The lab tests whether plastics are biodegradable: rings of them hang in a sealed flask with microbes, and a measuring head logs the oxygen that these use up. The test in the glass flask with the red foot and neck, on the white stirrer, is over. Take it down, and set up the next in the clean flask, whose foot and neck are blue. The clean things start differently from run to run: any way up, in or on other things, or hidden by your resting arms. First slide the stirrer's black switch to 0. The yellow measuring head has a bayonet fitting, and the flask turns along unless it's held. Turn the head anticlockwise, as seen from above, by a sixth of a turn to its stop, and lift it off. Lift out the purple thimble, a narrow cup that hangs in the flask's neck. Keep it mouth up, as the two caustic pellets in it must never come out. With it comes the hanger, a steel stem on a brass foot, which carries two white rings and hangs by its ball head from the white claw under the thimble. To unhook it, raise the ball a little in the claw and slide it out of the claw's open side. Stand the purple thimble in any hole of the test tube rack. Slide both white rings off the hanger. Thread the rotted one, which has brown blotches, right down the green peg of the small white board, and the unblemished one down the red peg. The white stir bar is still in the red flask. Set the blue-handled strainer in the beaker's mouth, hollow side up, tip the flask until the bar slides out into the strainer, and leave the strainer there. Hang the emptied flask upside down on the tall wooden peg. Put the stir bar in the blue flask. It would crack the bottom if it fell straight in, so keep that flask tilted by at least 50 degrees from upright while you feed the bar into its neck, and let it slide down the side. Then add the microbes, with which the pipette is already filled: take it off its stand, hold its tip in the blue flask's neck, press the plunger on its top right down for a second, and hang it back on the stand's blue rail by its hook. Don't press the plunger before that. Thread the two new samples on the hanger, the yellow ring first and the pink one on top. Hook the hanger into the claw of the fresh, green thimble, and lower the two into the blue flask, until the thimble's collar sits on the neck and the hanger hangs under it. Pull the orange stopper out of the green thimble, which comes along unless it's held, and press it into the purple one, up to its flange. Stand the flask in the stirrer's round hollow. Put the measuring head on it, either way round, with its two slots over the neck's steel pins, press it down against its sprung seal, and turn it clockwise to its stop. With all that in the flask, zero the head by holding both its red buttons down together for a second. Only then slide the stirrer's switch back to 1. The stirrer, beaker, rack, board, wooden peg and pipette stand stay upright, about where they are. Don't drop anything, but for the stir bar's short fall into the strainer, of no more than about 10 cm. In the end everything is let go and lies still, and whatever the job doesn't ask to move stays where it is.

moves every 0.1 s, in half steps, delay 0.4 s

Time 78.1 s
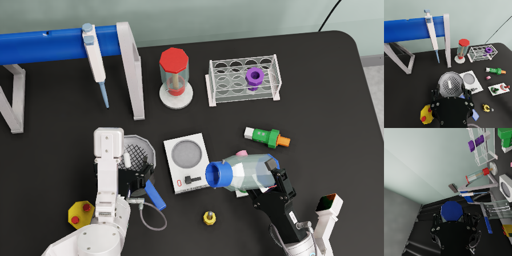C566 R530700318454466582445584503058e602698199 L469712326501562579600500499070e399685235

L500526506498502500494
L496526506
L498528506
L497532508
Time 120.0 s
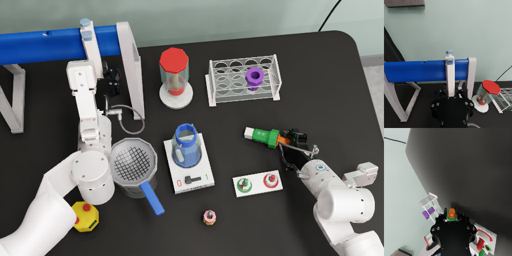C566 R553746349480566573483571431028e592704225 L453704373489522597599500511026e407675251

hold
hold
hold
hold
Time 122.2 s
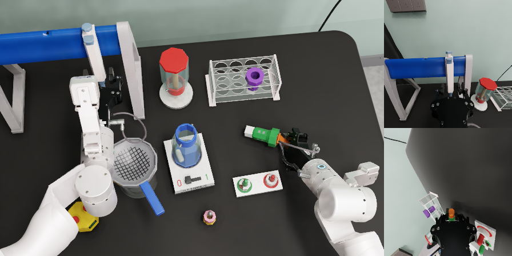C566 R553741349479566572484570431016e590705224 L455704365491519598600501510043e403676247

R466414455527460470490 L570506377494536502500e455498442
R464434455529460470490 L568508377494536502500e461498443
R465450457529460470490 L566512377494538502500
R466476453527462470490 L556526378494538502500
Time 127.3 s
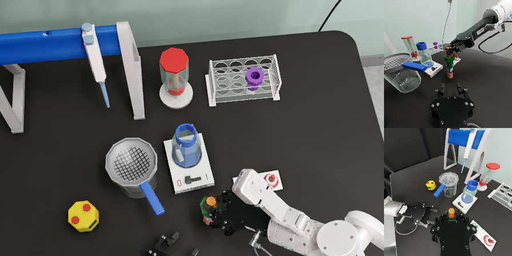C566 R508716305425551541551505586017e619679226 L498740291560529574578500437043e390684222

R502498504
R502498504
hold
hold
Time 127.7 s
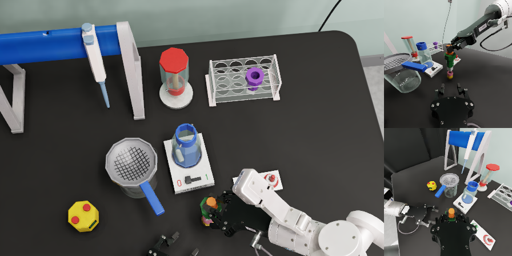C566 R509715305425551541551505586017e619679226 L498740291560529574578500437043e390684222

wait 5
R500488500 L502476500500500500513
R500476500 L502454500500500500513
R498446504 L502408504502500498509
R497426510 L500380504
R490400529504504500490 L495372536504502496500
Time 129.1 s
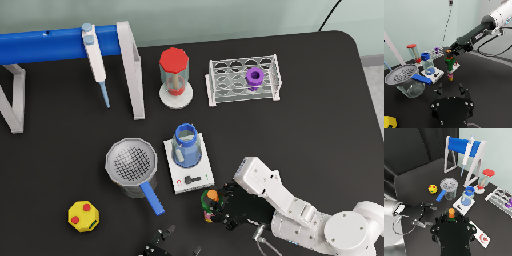C566 R508702308426553542552506585017e617679231 L498720292561530574577498437056e385677222

R467408586506510504490e446478594 L469488632513502493500e524516530
R465448585502510502490e459464581 L478494599508502495500
R469474590504512498490 L482498573506500497500
R472504568502508500490 L495494536
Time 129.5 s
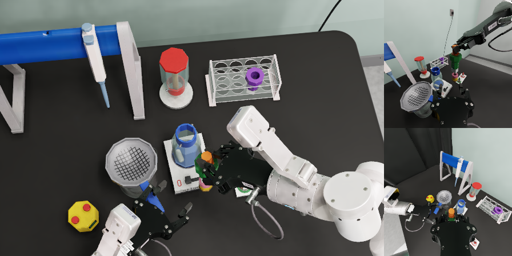C566 R504679321429552548558505581017e607681246 L492710315564523574576500434056e384672226

R480518549500506502490 L499496512
R490528523e511476509 L506494500
R493524507e524472504 L506494500
R504518504 L504496500
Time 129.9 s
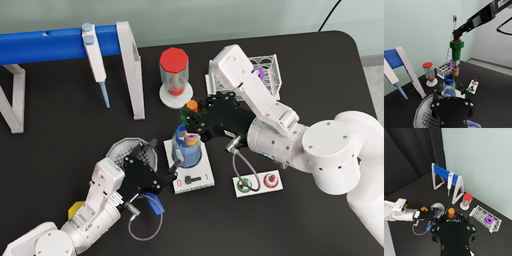C566 R498672338432550554564504577017e599678259 L488710330565518574575500434056e388674231

R502508502 L504496500
L504496500
hold
hold
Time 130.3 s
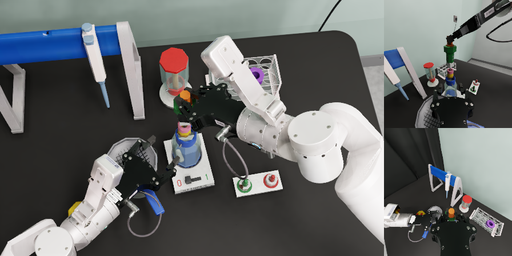C566 R497677341433550555565505576017e599675261 L488710330565517574575500434056e388674231

hold
hold
hold
hold
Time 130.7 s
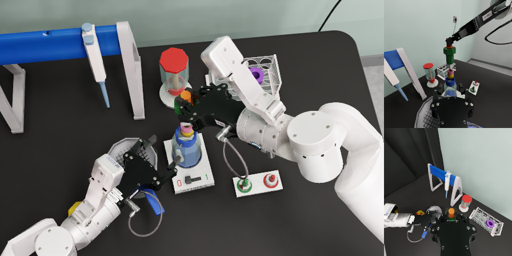C566 R497677341433550555565505576017e600675260 L489709330565517574575500434056e388674231

hold
R500502498
R500504498502500502490
R500514498
R500522498e515490493
R500526498e516486495
R502526500
R502534500
R500544498
R502554498
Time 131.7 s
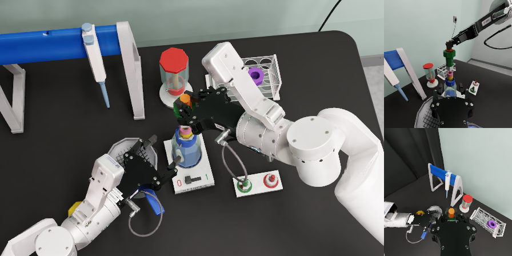C566 R497680341432549555565505576017e602675259 L489709330565517574575500434056e388674231

R500556498
R500562498 L509504511
R500566498 L520506524
R502566498 L529508535
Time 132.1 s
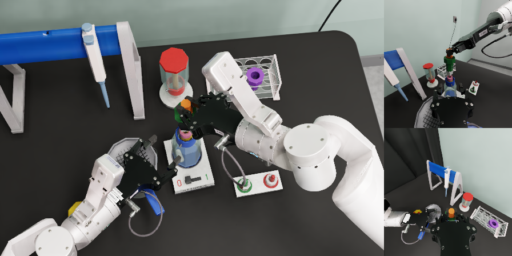C566 R497687341432548555565505576017e603675257 L489709330565517574575500434056e388675232

R502560498 L533508539
R500546498 L531508537
R500534496 L529508535
R498516498 L522508528
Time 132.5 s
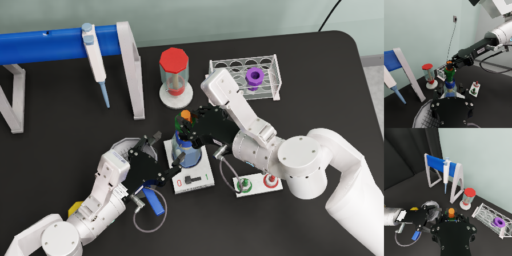C566 R497699341432548555565505576017e604678255 L492710334565517574575500434056e392676235

R498508498 L518506522
L507504511
L502502504
hold
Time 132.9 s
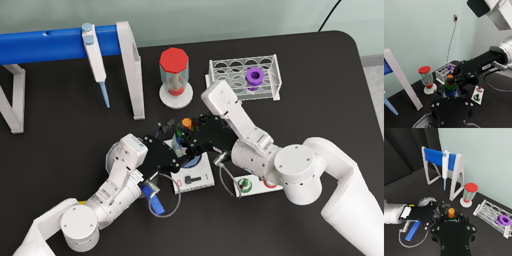C566 R497706341432549555565505576017e604679254 L499711341565517574575500434056e397679240

hold
hold
hold
L500500500500500502472
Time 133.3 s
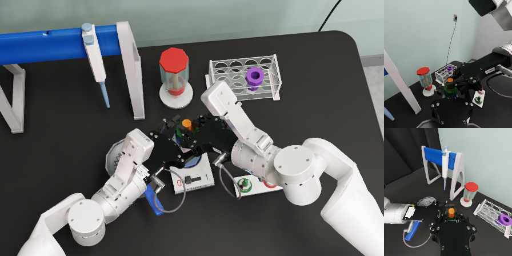C566 R497706341432549555565505576017e604679254 L500712342565517574575500434056e399679242

L500500500500500500472
L500500500500500500481
L500500500500500500490
L500502500500500500490
L500502500500500500490
R500490500
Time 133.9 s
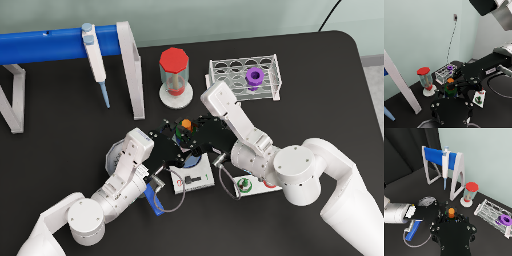C566 R497706341432549555565505576017e604679254 L500712342565517574575500434039e399679242

R500480500
R500460500
R500444500
R522454526502504500490
R550472554504508498490
R576504582502512498490
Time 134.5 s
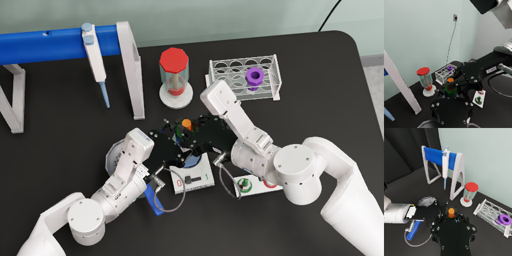C566 R497703340433550555565505576017e604678254 L500712342565517574575500434039e399679242

R588524598504514498490
R598538602502516496490
R594542596502516496490
R594538598502516498490
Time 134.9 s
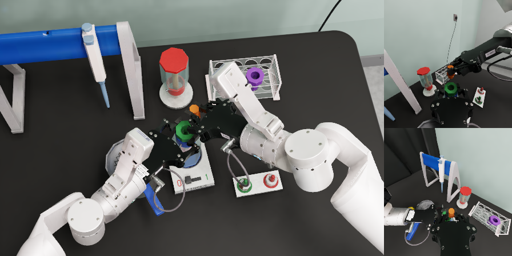C566 R504698349434549558568504574017e604676256 L500712342565517574575500434039e399679242

R590538596502514498490
R576546582502512498490
R561556565500510498490
R531558533
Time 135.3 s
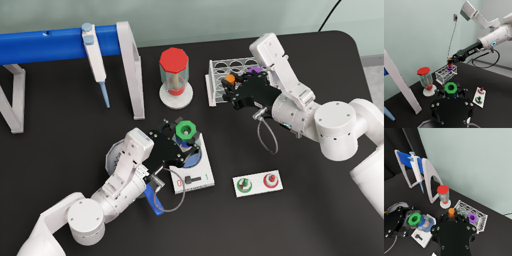C566 R523706369441548565575502566017e604674258 L499712342565517574575500434039e399679242

R511552511
R500532500
R500516498
hold
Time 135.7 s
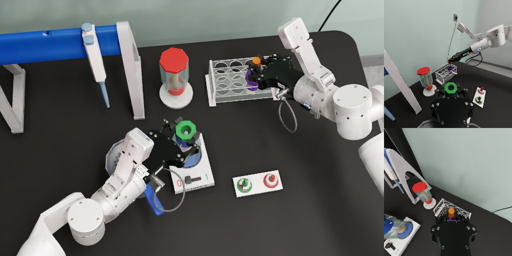C566 R535715382447548569579500561017e600674261 L499712342565517574575500434039e399679242

hold
hold
hold
hold
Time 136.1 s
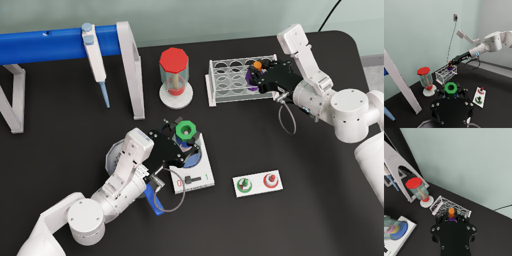C566 R535720382446549569579500561017e598675262 L500712342565517574575500434039e399679242

hold
L500500500500500500533
L500500500500500500533
L500500500498500500525
L500500500498500500507
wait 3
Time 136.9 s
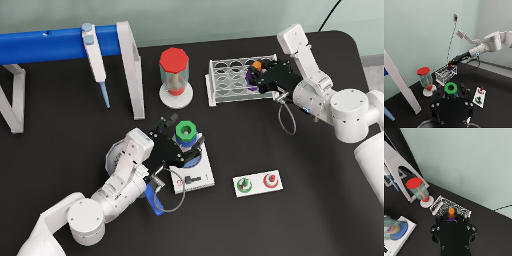C566 R535720382446549569579500561017e598675262 L500712342565517574575500434070e399679241

R502500500 L483494483
R504502500 L467490465
R502510500 L438492447498506504500
R502516500 L421494435497512508500
R498522496 L393500435493526515500
R498522496 L381502436490538521500
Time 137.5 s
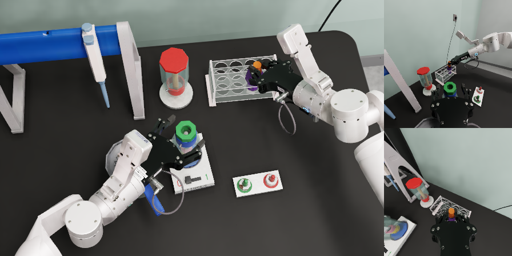C566 R535719382446548569579500561017e598675262 L497711339566517573575500433070e395677238

R498522498 L364500449490538525500
R500522498 L364500449490538525500
R500518496 L366506451490538523500
R500516494 L366510451490536523500
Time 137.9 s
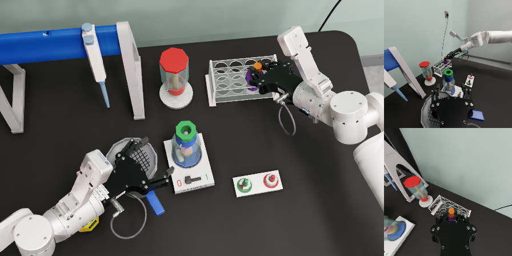C566 R535722382447548569579500561017e597676262 L479710324577527558560502420070e383667228

R500506496 L379542456490532521500
R500506496 L391570461492530519500e507514513
R500506498 L417600465493526515500e518532528
R500506498 L436610473493520511500
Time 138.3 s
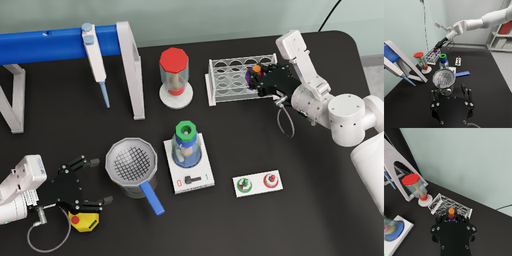C566 R535724382446548569579500561017e597677262 L454711312585544530532503405070e376657221

R500506496 L481590482493510507500
R500504498 L520562496496504504500
R500504498 L526528498
R500504498 L510512497
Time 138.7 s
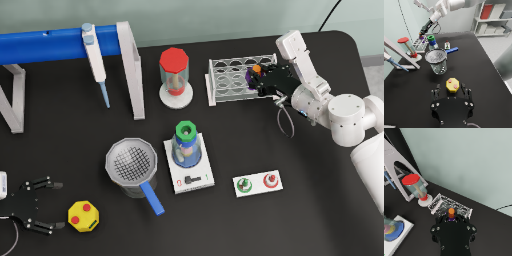C566 R535724382446548569579500561017e597677262 L435728305583555511512502401070e378659224

R500504498 L498504498
R500504498 L498504498
R500504498 L500504498
R500504498 L500504498
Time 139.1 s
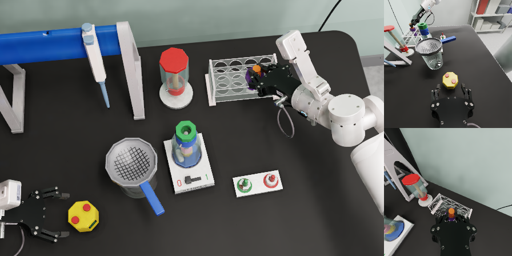C566 R535724382446548569579500561017e597677262 L438735304582556509510500401070e380663227

L500504498
hold
hold
hold
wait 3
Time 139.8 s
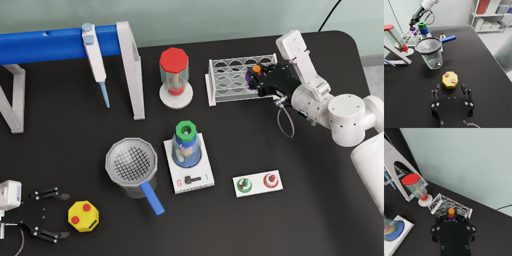C566 R535724382446548569579500561017e597677262 L438736304582556509510500401070e380663227

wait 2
R500502498500500500540
R500502498500500500540
R500496502502500502540
R503492506502502502528
R500488506504500500515
R500488506502500500506
R500490504
